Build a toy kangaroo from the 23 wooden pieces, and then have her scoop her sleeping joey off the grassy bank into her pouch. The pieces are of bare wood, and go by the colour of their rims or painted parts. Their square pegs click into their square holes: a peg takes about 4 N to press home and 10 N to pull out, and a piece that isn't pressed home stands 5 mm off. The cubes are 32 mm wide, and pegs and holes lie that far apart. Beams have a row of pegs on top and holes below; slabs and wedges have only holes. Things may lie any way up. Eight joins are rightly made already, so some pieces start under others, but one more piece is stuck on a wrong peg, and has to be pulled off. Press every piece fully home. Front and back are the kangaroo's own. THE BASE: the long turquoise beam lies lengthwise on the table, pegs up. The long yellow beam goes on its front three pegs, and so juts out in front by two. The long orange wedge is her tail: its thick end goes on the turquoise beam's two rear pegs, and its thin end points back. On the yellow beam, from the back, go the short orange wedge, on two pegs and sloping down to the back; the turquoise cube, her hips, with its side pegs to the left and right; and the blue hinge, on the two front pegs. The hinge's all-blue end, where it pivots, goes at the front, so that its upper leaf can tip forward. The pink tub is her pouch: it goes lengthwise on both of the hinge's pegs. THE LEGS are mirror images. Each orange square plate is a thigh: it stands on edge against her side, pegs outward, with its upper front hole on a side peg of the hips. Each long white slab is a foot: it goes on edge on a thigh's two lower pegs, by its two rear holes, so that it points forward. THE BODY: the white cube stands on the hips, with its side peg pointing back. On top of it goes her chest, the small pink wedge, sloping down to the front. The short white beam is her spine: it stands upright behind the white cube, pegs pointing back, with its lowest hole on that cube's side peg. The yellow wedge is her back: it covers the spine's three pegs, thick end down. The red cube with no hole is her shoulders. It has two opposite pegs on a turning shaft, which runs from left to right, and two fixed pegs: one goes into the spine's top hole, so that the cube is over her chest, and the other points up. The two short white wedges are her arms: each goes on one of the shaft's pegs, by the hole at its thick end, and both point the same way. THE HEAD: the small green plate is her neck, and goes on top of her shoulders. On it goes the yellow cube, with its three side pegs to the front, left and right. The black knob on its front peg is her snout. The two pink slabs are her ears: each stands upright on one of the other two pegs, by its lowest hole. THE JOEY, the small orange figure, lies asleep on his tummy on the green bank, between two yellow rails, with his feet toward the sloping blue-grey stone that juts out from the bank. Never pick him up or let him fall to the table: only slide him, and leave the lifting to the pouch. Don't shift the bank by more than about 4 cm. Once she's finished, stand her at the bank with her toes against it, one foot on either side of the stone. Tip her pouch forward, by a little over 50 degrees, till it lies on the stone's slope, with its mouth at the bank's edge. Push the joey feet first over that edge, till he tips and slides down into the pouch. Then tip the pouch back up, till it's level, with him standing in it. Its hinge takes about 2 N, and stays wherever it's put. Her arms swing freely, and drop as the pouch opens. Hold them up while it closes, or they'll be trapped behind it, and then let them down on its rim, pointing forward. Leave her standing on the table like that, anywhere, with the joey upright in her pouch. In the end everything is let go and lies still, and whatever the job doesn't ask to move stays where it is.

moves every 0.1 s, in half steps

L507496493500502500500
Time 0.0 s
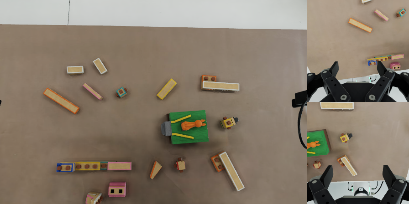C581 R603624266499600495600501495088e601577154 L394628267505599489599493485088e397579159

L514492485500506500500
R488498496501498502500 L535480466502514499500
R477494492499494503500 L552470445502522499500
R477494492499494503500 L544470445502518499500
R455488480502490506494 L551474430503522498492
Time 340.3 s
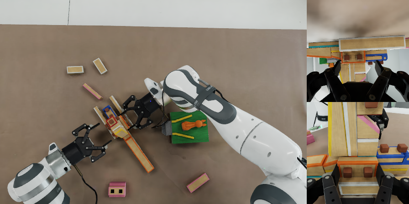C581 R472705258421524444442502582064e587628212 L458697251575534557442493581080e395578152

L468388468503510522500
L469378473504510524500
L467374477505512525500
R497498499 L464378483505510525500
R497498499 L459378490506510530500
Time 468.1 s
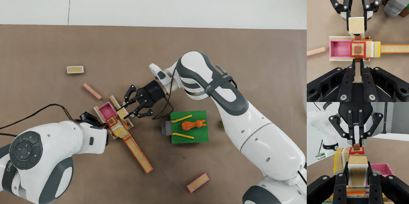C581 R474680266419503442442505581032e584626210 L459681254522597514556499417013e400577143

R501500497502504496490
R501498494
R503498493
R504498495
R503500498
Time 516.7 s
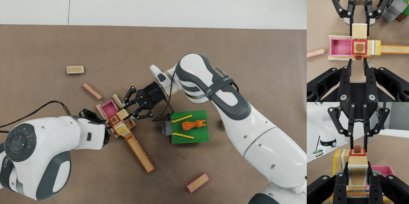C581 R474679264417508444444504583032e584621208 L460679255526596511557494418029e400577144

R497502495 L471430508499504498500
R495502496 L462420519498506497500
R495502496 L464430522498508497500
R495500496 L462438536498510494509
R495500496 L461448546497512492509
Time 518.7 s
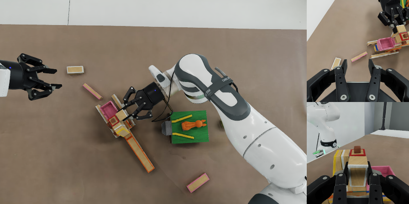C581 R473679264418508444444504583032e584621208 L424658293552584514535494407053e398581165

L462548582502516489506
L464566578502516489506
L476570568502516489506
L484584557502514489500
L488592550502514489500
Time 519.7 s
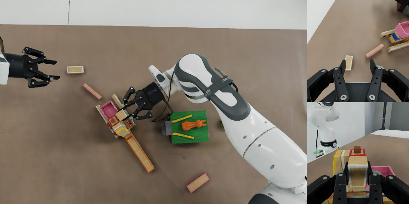C581 R473679264418508444444504583032e584621208 L414681307563577513524497403059e397592186

L496580537503508491500
L494588541504508492500
L497586541504508492500
L500586542504510492500
L500580539503508493500
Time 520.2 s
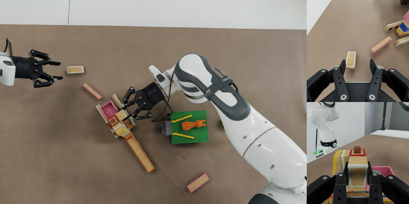C581 R473679264418508444444504583032e584621208 L411694310566574513521498402059e395598193

L502572538503508493500
L506562533503506493500
L508554529501506494500
L508548526502506496500
L510542525502506496500
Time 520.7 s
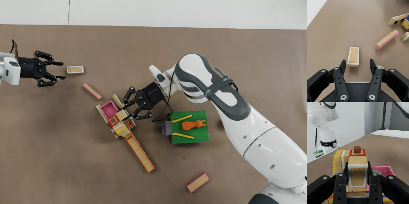C581 R473679264418508444444504583032e584621208 L410702313568572512519499402059e394603198

L509540523502504496500
L510536522
L512536521
L514538520
L514536520
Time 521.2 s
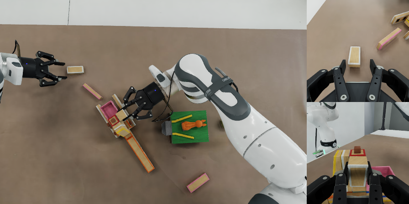C581 R473679264418508444444504583032e584621208 L411704314568572512518500402059e394605200

L511532519
L511528519
L508524519
L510524518
L509524516
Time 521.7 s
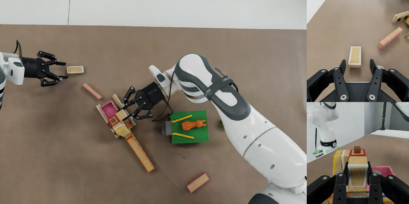C581 R473679264418508444444504583032e584621208 L412706315569572512518500402059e394606201

L507522514
L505516511
L502508506
hold
L501494497
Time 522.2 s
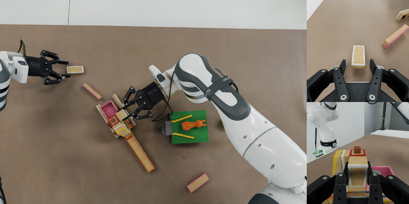C581 R473679264418508444444504583032e584621208 L412709317569571512517500402059e394609203

L501492494
L503492493
L502494492
L500494493
L500496493
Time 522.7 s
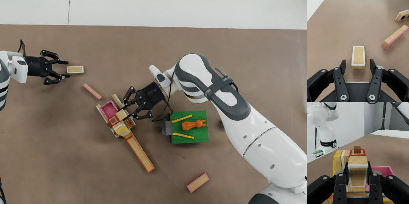C581 R473679264418508444444504583032e584621208 L412709317569571512517500401059e394609203

L499496496
L499496496
L501496494
L499496496
L499496496
L499498496
L499500496
L501500494
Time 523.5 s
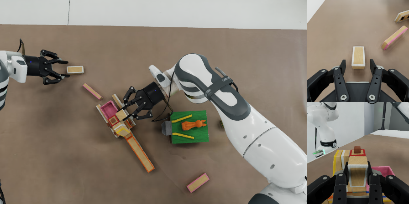C581 R473679264418508444444504583032e584621208 L412708317570571512517500401059e394609203

L501502494
L501502494
L505504497
L509508499
L513510501
L517514503
L518516505
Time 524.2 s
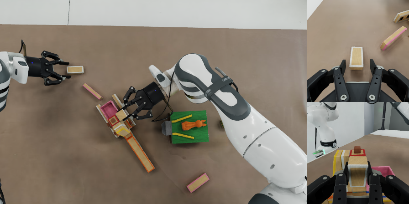C581 R473679264418508444444504583032e584621208 L414709316570571511516499401059e394609203

L517518507
L514518510
L514518513
L509518513
L507516514
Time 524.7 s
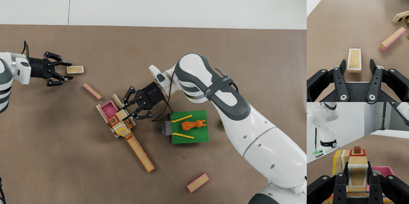C581 R473679264418508444444504583032e584621208 L415710315570570510516498401059e394609203

L506516515
L504516517
L504514517
L505514514
L502514510
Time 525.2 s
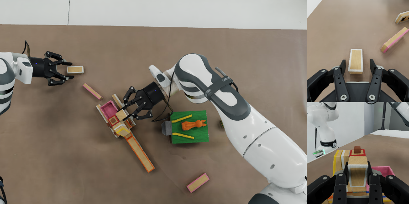C581 R473679264418508444444504583032e584621208 L416710316570571512517499401059e395609203

L500512507
L496508505
L496502505
L496498505
L496496505
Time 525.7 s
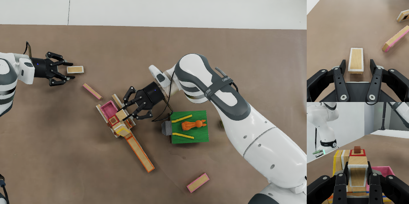C581 R473679264418508444444504583032e584621208 L416712316569571512518499402059e395610204

L499496506
L501496504
hold
hold
hold
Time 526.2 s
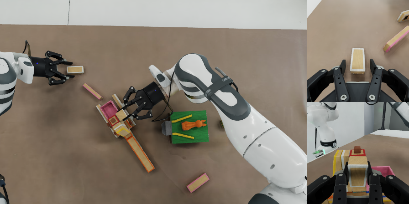C581 R473679264418508444444504583032e584621208 L416711317569571512517500402059e395610204

L502502499499502498460
L501500497499502498460
L501500497499500498460
L499498498499500498460
L499498498499500498468
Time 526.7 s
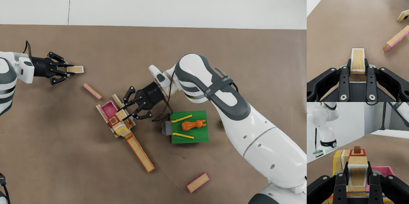C581 R473679264418508444444504583032e584621208 L416712317569571512517500401032e395610204

L499498498499500498468
L500498500499500498468
hold
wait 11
L502492499
L502484499
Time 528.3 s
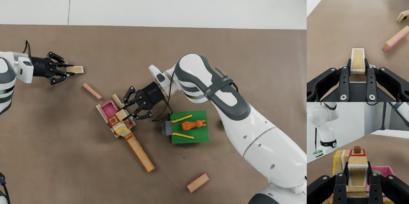C581 R473679264418508444444504583032e584621208 L416711317570571511517499401032e395610204

L503468498497496499490
L503452493494494499490
L507440483489486498490
L509430472482478498490
L513428459474470498490
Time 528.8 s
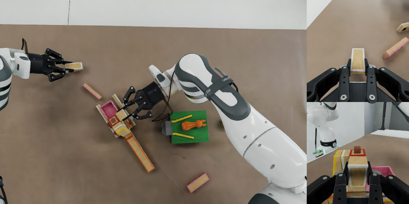C581 R473679264418508444444504583032e584621208 L417704319571569513525492403032e395608202

L516432445469466497490
L519440433467462498490
L519444429464462498490
L519446429464460498490
L517448430466458500490
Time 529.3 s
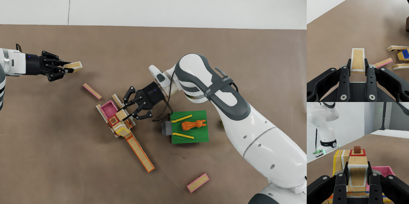C581 R473679264418508444444504583032e584621208 L421693313572568514545470416032e397600196

L515450431466458500490
L515452431466458500490
L515452431467458498490
L515454431468458500490
L514458429468458500490
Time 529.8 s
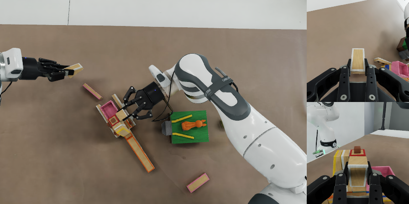C581 R473679264418508444444504583032e584621208 L425684307571568517562450439032e398593187

L514464429466460500490
L513472428466460500490
L510482430466460500490
L510490430467460501490
L510492430468460500490
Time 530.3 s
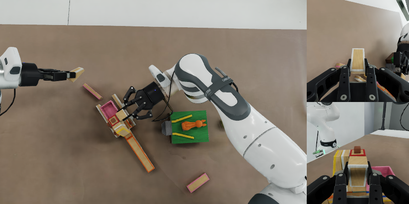C581 R473679264418508444444504583032e584621208 L430678301571568520570435470032e399588179

L511492429468460500490
L511492429467460498490
L511490429467460498490
L511490429469460497490
L511490429469460497490
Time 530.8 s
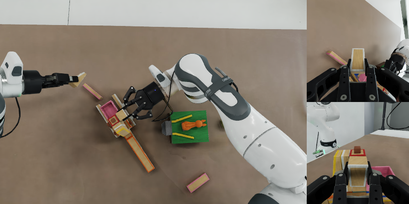C581 R473679264418508444444504583032e584621208 L433676295570568523569428503032e400584172

L511490429469460497490
L513490428468460496490
L514490429469460494490
L514490429469460494490
L516490428471460496490
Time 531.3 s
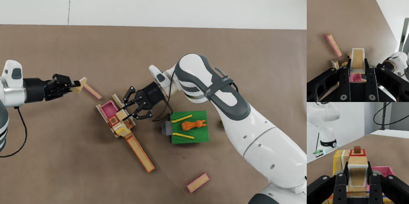C581 R473679264418508444444504583032e584621208 L436674290568568525559428537032e399581165

L516490428469460494490
L516490428469460494490
L516490428471462493490
L514490429471462493490
L514490429471460493490
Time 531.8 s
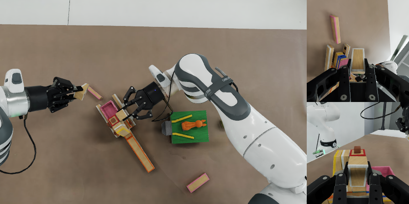C581 R473679264418508444444504583032e584621208 L440672284567569528540435564032e398579158

L515490431471460493490
L517490430473460492490
L517490430473460492490
L514490429472460491490
L514488429472460491490
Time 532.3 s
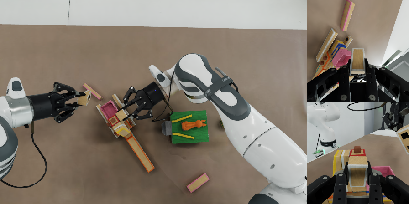C581 R473679264418508444444504583032e584621208 L444669278566569530516449584032e398578151

L515488431473460489490
L515490431473460489490
L518496427473460489490
L519500426475458488490
L521506422474458487490
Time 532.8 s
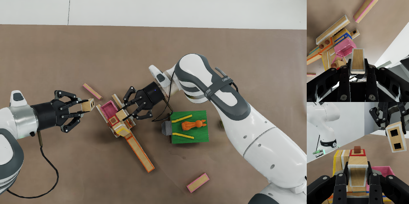C581 R473679264418508444444504583032e584621208 L448668272564570532489467594032e397577144

L522512419474458487490
L521518415474458487490
L521520415474458487490
L523520414474458487490
L521520415476460487490
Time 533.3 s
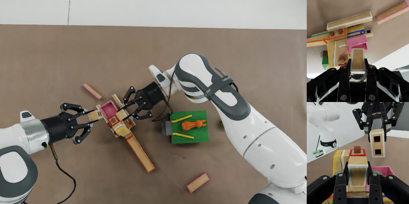C581 R473679264418508444444504583032e584621208 L454672263563570534462490592032e397577138

L511514429484470491490
L506516435488476494490
L502518440489478495490
L501518446491480497490
L500520451494484499490
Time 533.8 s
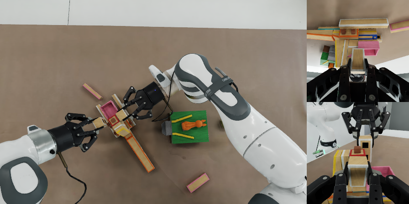C581 R473679264418508444444504583032e584621208 L457676258562569536448503585032e397577134

L499518457498488501490
L497516461501492502490
L497514463501494502490
L498514470
L500514476503498505490
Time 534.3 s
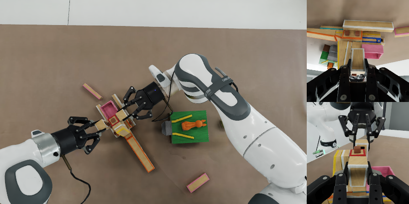C581 R473679264418508444444504583032e584621208 L458678256563569537444506583032e397577134

L500512478505498507490
L500512478505500507490
L498512480505500507490
L498512480505500507490
L498512480505500507490
L498512480505500507490
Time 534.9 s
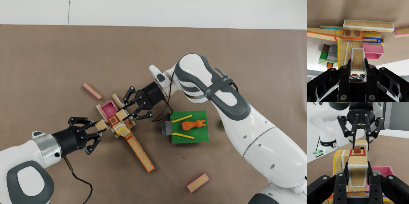C581 R473679264418508444444504583032e584621208 L459678256562569538443506582032e397577134

L498510480505502507490
L496504483
L495498489
L494492495
L495490496
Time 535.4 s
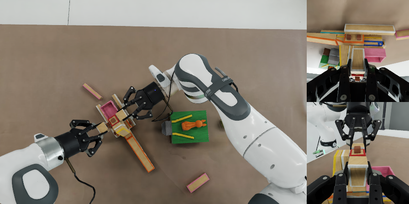C581 R473679264418508444444504583032e584621208 L459680254560570538444503583032e397577134

L497490495
L498492497
L499496498
hold
hold
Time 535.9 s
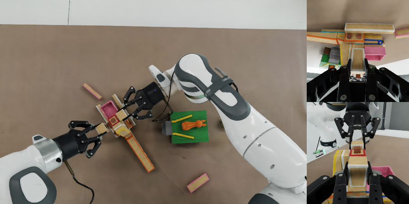C581 R473679264418508444444504583032e584621208 L458679253560570539444502583032e396577132

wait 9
L502504503496500498490
L503506505
L505504507
L504504509
L504504509
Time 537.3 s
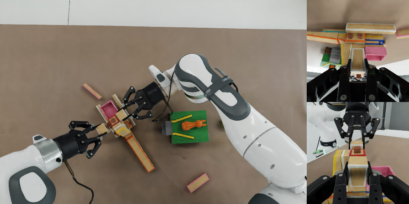C581 R473679264418508444444504583032e584621208 L459679253561570538444504583032e396577132

L504504509
L504504509
L504504509
L504504509
L504504509
L504502509
L503502508
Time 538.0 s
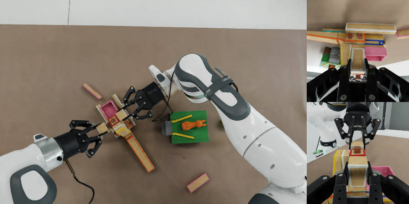C581 R473679264418508444444504583032e584621208 L459679254561570538444504583032e397577133

L501500504
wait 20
L501498497
L502498499
hold
L503498501
hold
L504498502
L505498504
L507498507
L510498508
L512498511
L512498511
L512498511
L512498511
L512498511
L512500511
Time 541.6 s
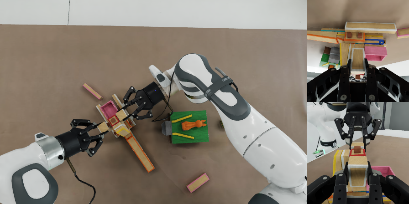C581 R473679264418508444444504583032e584621208 L460679254561570537444504583032e397577134

L512500511
L511500509
L511500509
R496498498 L510502508
R496498498 L510502508
R496498498 L508502509504500502490
R496498498 L508504509508500504490
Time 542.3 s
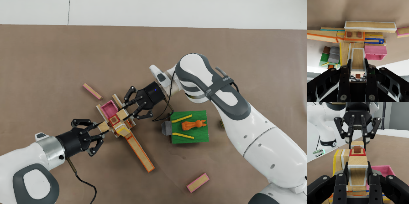C581 R474679264418508444444504583032e584621208 L460679254560570538444503583032e397577134

R495498496 L508504509508500504490
R495496496 L507504507507500503490
R494496495 L507506507497500495490
R494496495 L506506505486500487490
R494496495 L506506505486500487490
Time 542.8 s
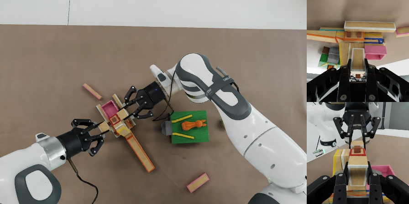C581 R474679265417508444444504583032e584621208 L461679255560570538443504582032e398577134

R494496495 L506506508490502490490
R494496495 L504508509503502501490
R494496495 L504508509513502508490
R494496495 L504508509513502508490
R494496495 L504508509509500506490
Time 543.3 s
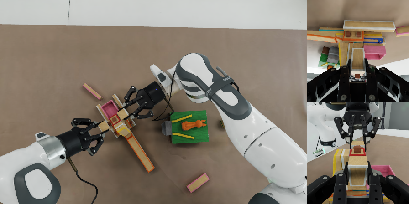C581 R474679265417508444444504583032e584621208 L461679255560570539444501583032e398577134

R493496493 L506508505499500498490
R493496493 L505508504492500491490
R493496493 L505508504493500493490
R493496493 L505508504497500495490
R494496495 L506508505
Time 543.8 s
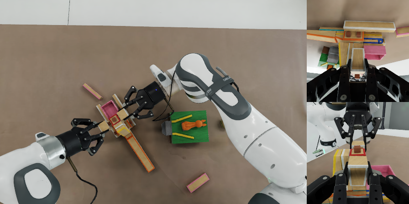C581 R474679265418508444444504583032e584621208 L460679255560570539444503582032e398577134

R494496495 L506508505
R494496495 L506508505
R494496495 L506508505
R494496495 L506508505
R494496495 L506508505
R494496495 L506508505
R494496495 L506508505
R494496495 L506508505503500501490
R494496495 L506508505507500503490
R494496495 L506510505507500503490
R494496495 L506510505506500501490
R493496493 L507510503497500495490
R493496493 L507510503488500489490
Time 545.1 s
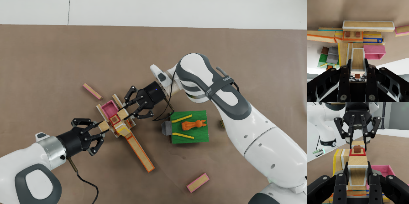C581 R474679265417508444444504583032e584621208 L461679255559570539443501582032e398577134

R493496493 L507512503488500489490
R493496493 L507512503489502491490
R494496495 L505510504500502500490
R495496496 L505508507510502508490
L501508504513500508490
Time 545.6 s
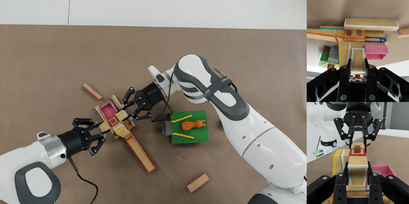C581 R473679264418508443444504582032e583621208 L462680255561570538444504583032e398577135

R502496503 L499508506509500506490
R501496502 L498508504502500499490
R501496502 L498508501494502495490
R501496502 L498508501497502495490
R501496502 L498508501499502498490
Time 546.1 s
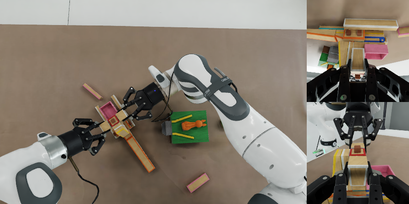C581 R473679264418508444444503582032e583621208 L462680255561570538443504582032e398577135

R501496502 L498508504
R501496502 L498508504
R501496502 L498510504
R501496502 L498508504
R501496502 L499508503
R501496502 L498508501
R501496502 L498508501
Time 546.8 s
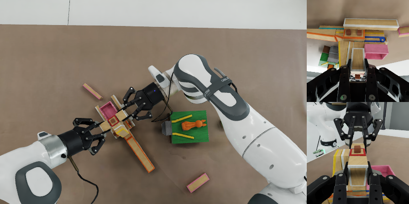C581 R473679264418508444444504582032e583621208 L462680255561569538444504583032e398577136

R504496502 L497508502
R504496502 L497508502
R503496501 L496508501
R503496501 L496508501
R501496502 L496508501
R505498504 L493506497
R506498505 L489504495
R510500508 L489504495
R511500509 L489504495
R511500509 L489504495
R511500509 L489504495
R511500509 L489504495
R511500509 L489504495
R511500509 L489504495
R511500509 L489504495
R511500509 L489504495
R511500509 L489504495
R506506501 L502498492
R498512494 L512492489
R498512494500500500516 L512492489500500500516
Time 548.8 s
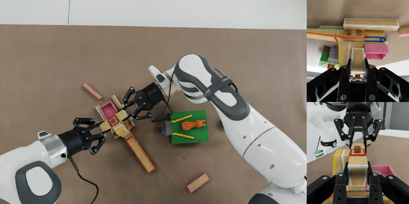C581 R473679264418508444444504583032e584621208 L462680255561569538445504583032e398577136

R497512495500500500516 L512492489500500500516
R497512495500500500516 L512492489500500500516
R497512495500500500511 L510492490500500500509
R497512495 L510492490
R494512495 L510492490
